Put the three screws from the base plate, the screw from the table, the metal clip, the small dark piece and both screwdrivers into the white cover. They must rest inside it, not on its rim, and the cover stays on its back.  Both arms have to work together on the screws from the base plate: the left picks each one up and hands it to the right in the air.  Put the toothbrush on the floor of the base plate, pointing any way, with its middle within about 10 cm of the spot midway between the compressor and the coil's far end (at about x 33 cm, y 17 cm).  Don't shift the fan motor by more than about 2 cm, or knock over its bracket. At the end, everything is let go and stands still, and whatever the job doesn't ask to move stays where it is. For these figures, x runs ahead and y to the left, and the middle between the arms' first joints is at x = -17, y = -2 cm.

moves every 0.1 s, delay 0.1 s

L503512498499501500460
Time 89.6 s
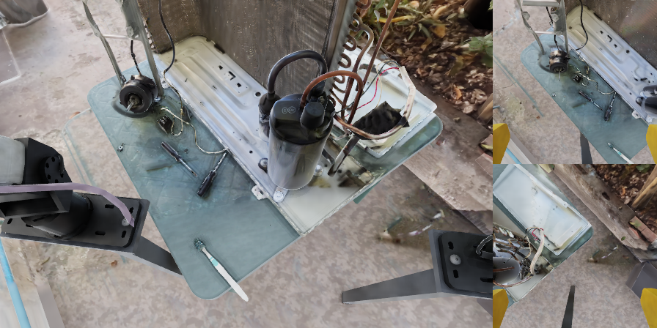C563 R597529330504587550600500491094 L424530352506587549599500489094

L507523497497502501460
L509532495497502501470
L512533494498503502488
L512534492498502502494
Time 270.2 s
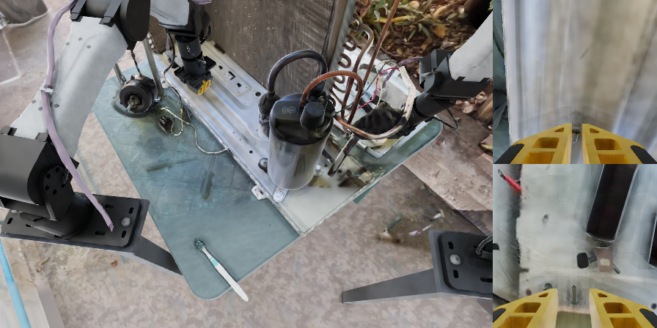C563 R581674361476595522571502571021 L453672398497600499568503573006

R508463507501502501500 L503477513504500499500
R515451517504504501500 L503473511504500499500
R520444525507506502500 L502471507
R518458520506505502500 L500481500
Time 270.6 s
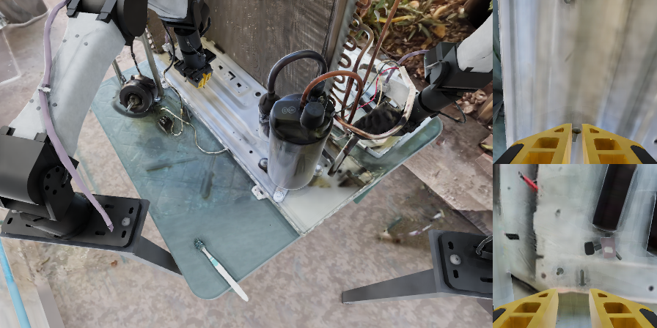C563 R583665361475595520572504569021 L454665402498600504568499573006

R529460517506510504507 L499476491
R539459515506514507507 L500467484
R545447516508520509500 L504455482500501497500
R545437519510523509500 L509447485504501493500
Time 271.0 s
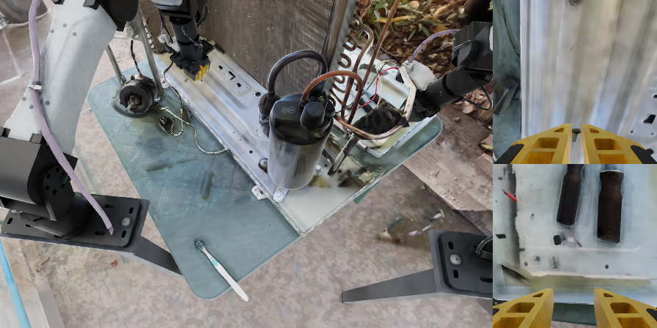C563 R591657364474593525578505562027 L454658400498600502568500573006

R530433513510523511500 L516448482506501489500
R518435505509523512500 L521454477506502486500
R505441497505521517500 L525460469505502485500
R499445495503519520500 L528464465504503484500
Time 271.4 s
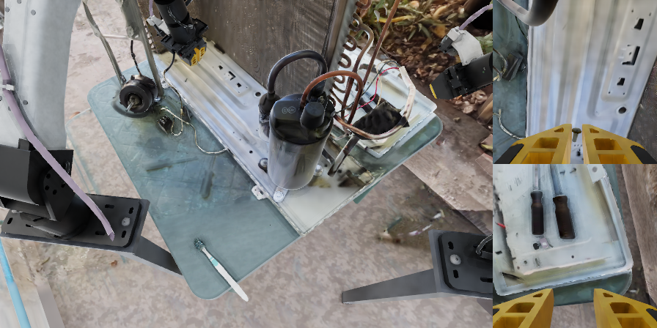C563 R601640367473588539590508543027 L457639396508599512567486572006

R491446490502518523500 L530464464504503484500
R485446486502517524500 L530463465505503483500
R476445482502517525500 L529463464505503483500
R471444480501517525500 L529463463505503483500
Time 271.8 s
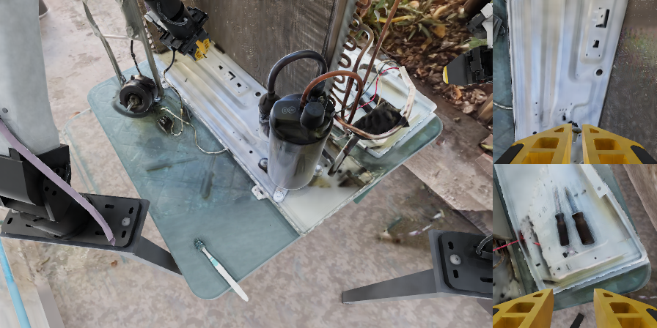C563 R598626362463581545592527528027 L464626388525595521565468569006

R464444476501517525500 L529465462504503483500
R460444475501516525500 L529466461504503483500
R455445474501516525500 L528467460504503482500
R450447474500515525500 L527468459504503482500
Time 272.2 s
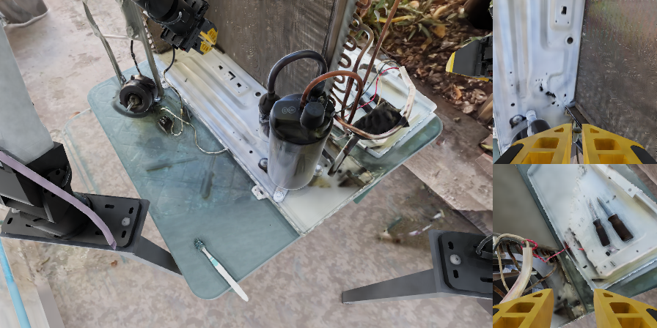C563 R588610353454572552588547513027 L473612379541586529559450563006

R446450473499515525500 L527469458504503483500
R447453472498516526500 L527470457503503483500
R447457472496516526500 L527471457502503483500
R447460472495516527500 L525472457502502484500
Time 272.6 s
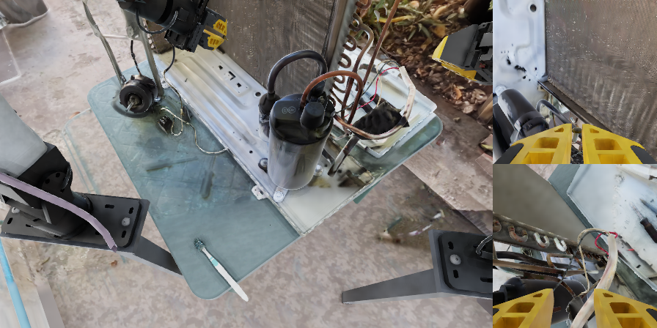C563 R571595344447559561577564505027 L481598369557573537550433555006

R454467477493515525500 L522478460501502486500
R463474481491515522500 L519483463500502489500
R470480485491515520500 L516488467499501490500
R471481486491513519500 L516488467500501490500
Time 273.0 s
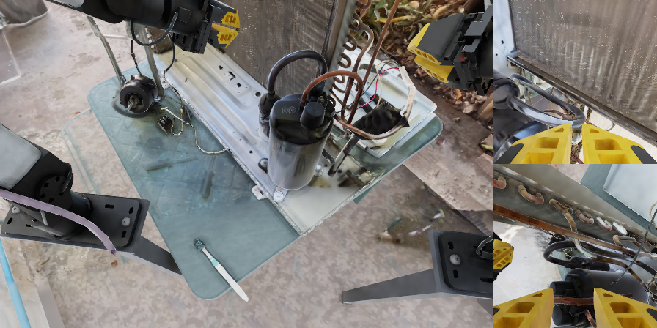C563 R554583336440548564561579498027 L489587359568560541539422549006

R472481487490511520500 L516486466501501490500
R476484490491510518500 L513490469500501492500
R475484491491509518500 L512491471500500493500
R473484490490508519500 L512491471501499493500
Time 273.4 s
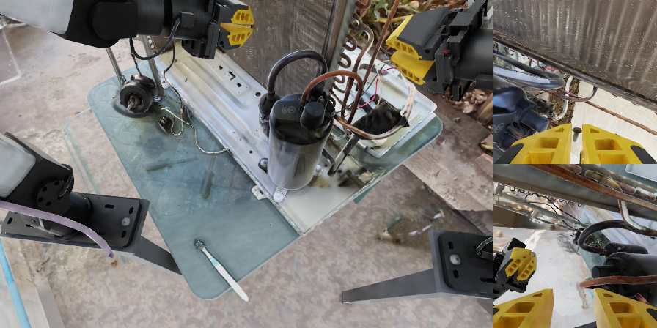C563 R543576332435541563546588490027 L495579350577549541530415544006

R475485491491508517500 L510493473501499493500
R475485492491509518500 L510492474502498493500
R473485492491509518500 L510494474502498493500
R476486493491509517500 L509495475501498494500
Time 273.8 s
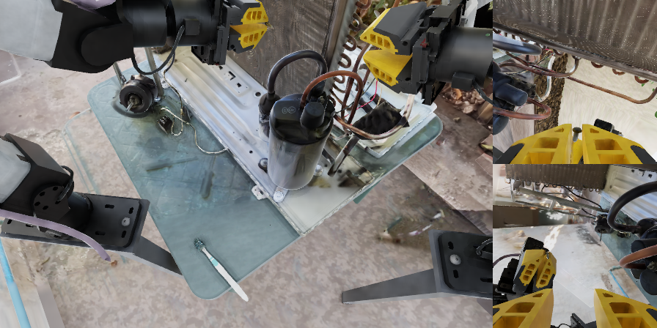C563 R531571328429534561530594483027 L501571341583537541521410539006

R478488495491509516500 L508497477501497495500
R481489498492509515500 L507498480501497495500
R483491499493508513500 L505500482501497496500
R487492500494508511500 L503503486501496497500
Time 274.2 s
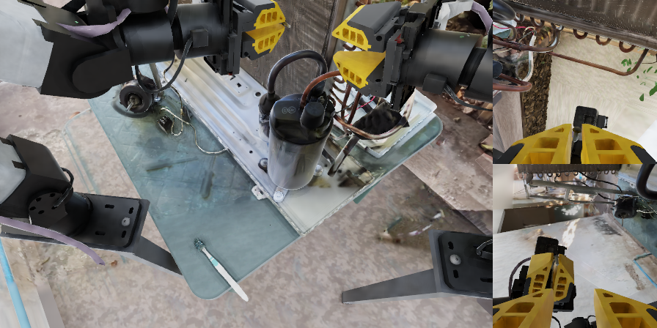C563 R521567324425527560516596476027 L506565333587527542513407535006

R490491502495507510500 L501505489500496498500
R492491503497507508500 L500507492500497499500
R494490503498506507500 L499508493
R494489503499506507500 L499508493500498500500
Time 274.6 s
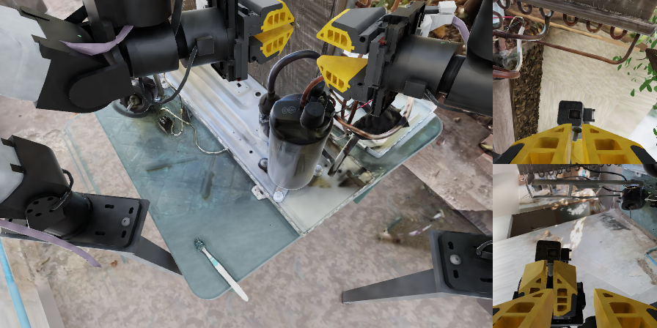C563 R516566323425526561508595470027 L508563330587522543508406533006

R494487504499505507500 L499508492
R494487504499505507500 L499508493501498500500
R493486504500504507500 L499508493
R494484504501504506500 L499510494
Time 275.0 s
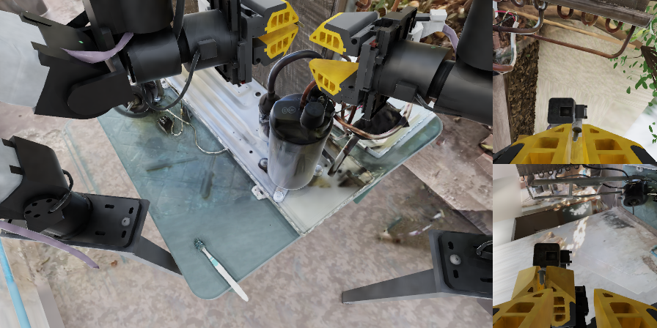C563 R514566322425524562504594467027 L509561328588519543505405532006

R497486505501504505500 L497511496
R499485506502504504500 L496511498
R499485506502504504500 L496511498
R499485505502503504500 L497513498
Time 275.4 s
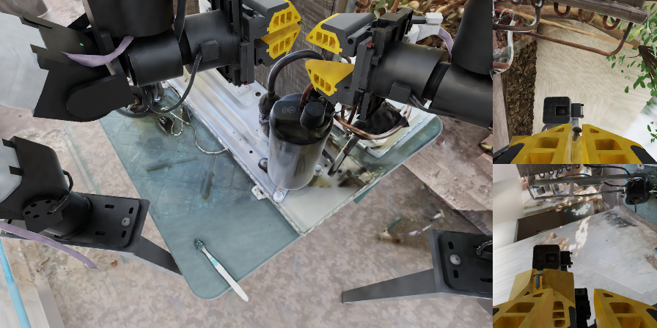C563 R513566322425524562502594466027 L510561327588518544504405531006

R499485505502503504500 L497513497
R499487504502502503500 L498510498
R500491502502501502500 L499507499
R500494501 L499504500
